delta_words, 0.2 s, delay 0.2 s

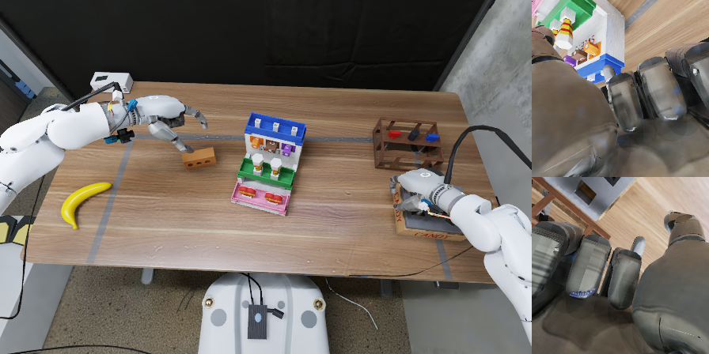R 372 737 317, 10 99 0, -7 1 -100, 30, tips -63 -145 230, -61 -184 230, -28 -145 132, -7 -147 129, 13 -153 122. L -185 615 435, 32 94 -11, 34 0 94, 67, tips -75 130 219, -77 211 219, -33 152 123, -12 153 120, 8 159 113. Camera 848, 0 89 46, 100 0 0

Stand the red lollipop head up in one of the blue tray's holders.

R right 70 up 3 near 30 tipnear 1 cw 2 tipright 9 close 6t501497499i501504499m500500500 L open 3t500500500i500500500
